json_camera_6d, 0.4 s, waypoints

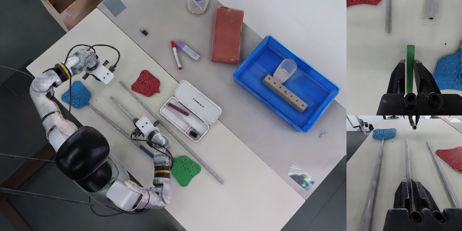R -149 24 1448, -64 -49 59, 70 -69 19, 7. L -286 -147 1459, 17 35 92, -62 76 -18, 12. Camera 1431, 1 -25 -97
{"right": {"position": [-0.149, 0.024, 1.448], "rotation": [-0.309, -0.536, -0.786, 0.700, -0.687, 0.194], "gripper": 0.007}, "left": {"position": [-0.286, -0.147, 1.459], "rotation": [0.767, 0.542, -0.343, -0.620, 0.764, -0.178], "gripper": 0.012}}

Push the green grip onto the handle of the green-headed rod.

{"right": {"position": [-0.149, 0.025, 1.448], "rotation": [-0.309, -0.536, -0.786, 0.700, -0.687, 0.194], "gripper": 0.000}, "left": {"position": [-0.299, -0.132, 1.454], "rotation": [0.717, 0.593, -0.367, -0.680, 0.710, -0.182], "gripper": 0.007}}
